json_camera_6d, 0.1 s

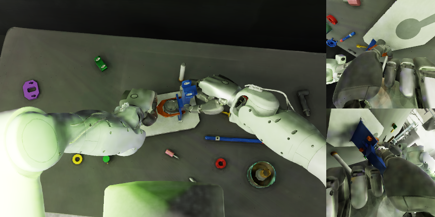R 66 -24 992, -72 31 62, 17 95 -27, 24, tips -49 -75 198, -48 -107 197, -29 -73 101, -9 -77 96, 10 -85 87. L -23 4 1035, 27 26 93, -19 -93 31, 0, tips -37 93 187, -39 98 187, -23 80 98, -2 81 92, 15 86 84. Camera 1053, 0 -28 -96
{"right": {"position": [0.066, -0.024, 0.992], "rotation": [0.675, 0.090, 0.732, 0.170, 0.947, -0.273], "gripper": 0.024, "thumb": [-0.049, -0.075, 0.198], "index": [-0.048, -0.107, 0.197], "middle": [-0.029, -0.073, 0.101], "ring": [-0.009, -0.077, 0.096], "little": [0.010, -0.085, 0.087]}, "left": {"position": [-0.023, 0.004, 1.035], "rotation": [-0.945, 0.256, 0.202, -0.186, -0.932, 0.310], "gripper": 0.000, "thumb": [-0.037, 0.093, 0.187], "index": [-0.039, 0.098, 0.187], "middle": [-0.023, 0.080, 0.098], "ring": [-0.002, 0.081, 0.092], "little": [0.015, 0.086, 0.084]}}

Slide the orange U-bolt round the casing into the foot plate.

{"right": {"position": [0.066, -0.023, 0.992], "rotation": [0.676, 0.092, 0.731, 0.168, 0.947, -0.274], "gripper": 0.000, "thumb": [-0.049, -0.075, 0.198], "index": [-0.048, -0.107, 0.197], "middle": [-0.029, -0.073, 0.101], "ring": [-0.009, -0.077, 0.096], "little": [0.010, -0.085, 0.087]}, "left": {"position": [-0.019, 0.005, 1.036], "rotation": [-0.946, 0.255, 0.203, -0.183, -0.931, 0.314], "gripper": 0.000, "thumb": [-0.037, 0.093, 0.187], "index": [-0.039, 0.098, 0.187], "middle": [-0.023, 0.080, 0.098], "ring": [-0.002, 0.081, 0.092], "little": [0.015, 0.086, 0.084]}}
